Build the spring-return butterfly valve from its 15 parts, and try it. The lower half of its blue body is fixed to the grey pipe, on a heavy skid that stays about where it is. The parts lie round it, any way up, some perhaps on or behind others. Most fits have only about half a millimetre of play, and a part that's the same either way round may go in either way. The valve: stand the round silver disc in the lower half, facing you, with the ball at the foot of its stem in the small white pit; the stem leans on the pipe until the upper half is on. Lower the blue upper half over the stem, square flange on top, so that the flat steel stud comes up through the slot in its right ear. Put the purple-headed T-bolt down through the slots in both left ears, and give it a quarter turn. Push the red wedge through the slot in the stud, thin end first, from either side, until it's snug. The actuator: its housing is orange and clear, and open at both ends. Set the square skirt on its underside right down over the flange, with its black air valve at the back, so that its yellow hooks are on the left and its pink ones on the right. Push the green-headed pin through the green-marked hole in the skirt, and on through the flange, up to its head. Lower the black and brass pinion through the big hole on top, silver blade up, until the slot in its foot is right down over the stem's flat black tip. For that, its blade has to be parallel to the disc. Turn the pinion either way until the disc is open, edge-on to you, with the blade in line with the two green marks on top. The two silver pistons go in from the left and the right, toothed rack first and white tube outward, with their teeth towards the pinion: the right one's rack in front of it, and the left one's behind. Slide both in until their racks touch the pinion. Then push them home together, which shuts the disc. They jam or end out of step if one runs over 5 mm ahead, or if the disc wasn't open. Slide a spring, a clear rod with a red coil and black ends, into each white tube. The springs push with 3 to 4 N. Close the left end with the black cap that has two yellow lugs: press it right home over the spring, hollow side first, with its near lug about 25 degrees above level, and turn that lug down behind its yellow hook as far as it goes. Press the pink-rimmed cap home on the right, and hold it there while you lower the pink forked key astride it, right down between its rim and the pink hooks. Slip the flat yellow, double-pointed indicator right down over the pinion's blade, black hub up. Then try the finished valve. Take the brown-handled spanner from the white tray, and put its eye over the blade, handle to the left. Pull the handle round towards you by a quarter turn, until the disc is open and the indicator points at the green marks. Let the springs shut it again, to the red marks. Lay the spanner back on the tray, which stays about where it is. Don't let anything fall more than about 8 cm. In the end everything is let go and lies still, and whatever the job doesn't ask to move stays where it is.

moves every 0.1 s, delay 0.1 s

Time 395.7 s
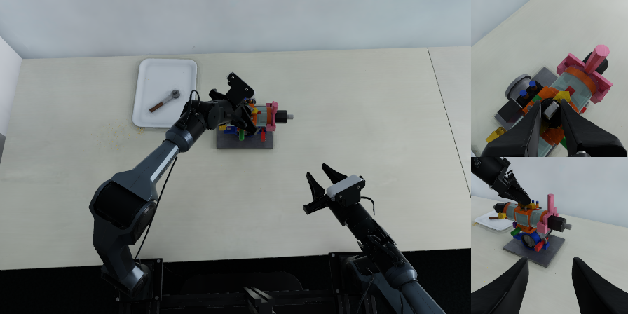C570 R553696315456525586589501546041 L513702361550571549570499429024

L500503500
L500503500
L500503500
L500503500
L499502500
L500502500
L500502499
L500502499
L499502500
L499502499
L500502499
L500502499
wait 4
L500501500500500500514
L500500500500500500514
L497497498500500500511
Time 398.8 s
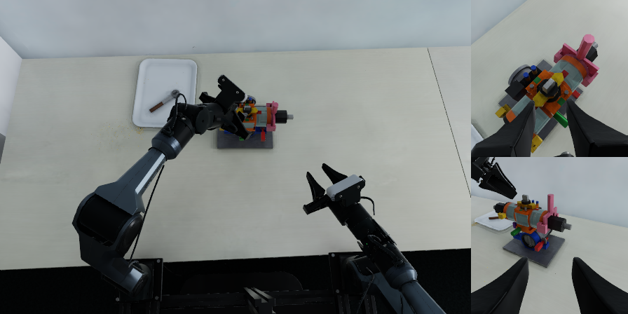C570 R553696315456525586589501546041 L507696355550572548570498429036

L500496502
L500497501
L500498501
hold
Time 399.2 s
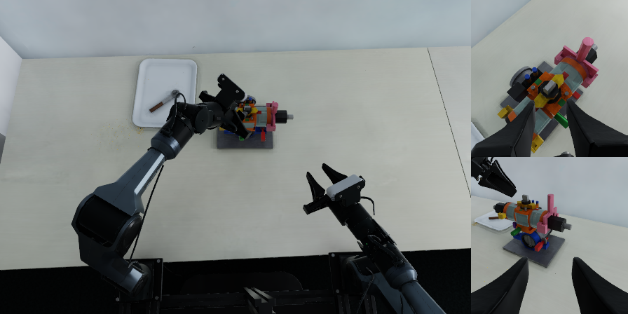C570 R553696315456525586589501546041 L507695355550572548570499429036

hold
hold
hold
L494502508499499500520
L489505515499498500520
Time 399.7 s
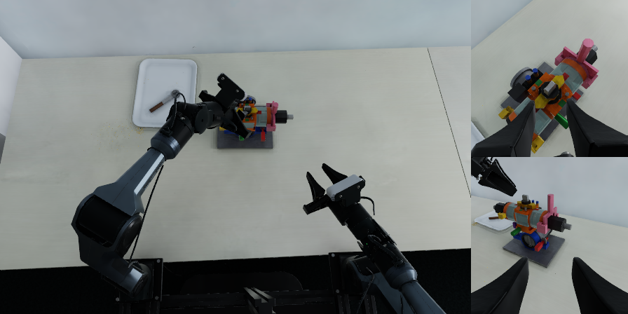C570 R553696315456525586589501546041 L507694356550571549570499429041

L478509527498497500510
L472516535497497500500
L462522542496498499500
L456525545496498498500
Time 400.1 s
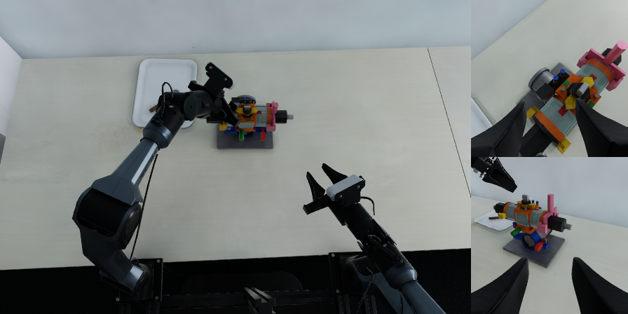C570 R553696315456525586589501546041 L498695365549571551573499432055

L451532543497499497500
L449537540498500496500
L450545533501501494500
L450550528503501493500
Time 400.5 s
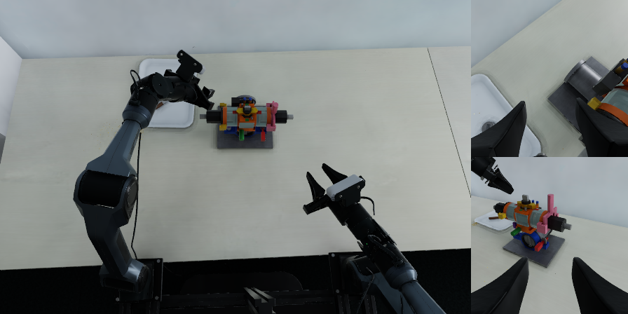C570 R553696315456525586589501546041 L480704379550570551575496433055

L450553522505499494500
L448556518506496496500
L449553513506494498500
L451549509505493499500
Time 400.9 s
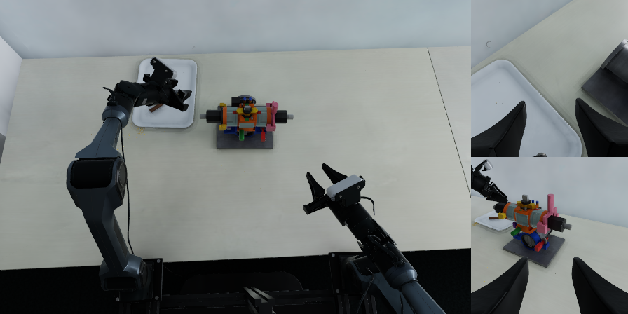C570 R553696315456525586589501546041 L462719386553563557575496434055

L459542505503493500500
L466537503502494501500
L486529504500496500500
L502524506
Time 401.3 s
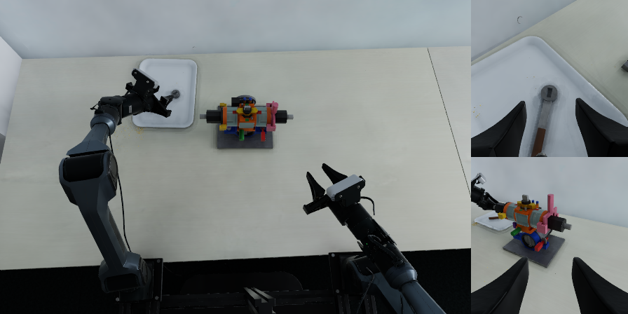C570 R553696315456525586589501546041 L447730389547560564580501440055

L509518503
L509511501
L507507500
L505506500
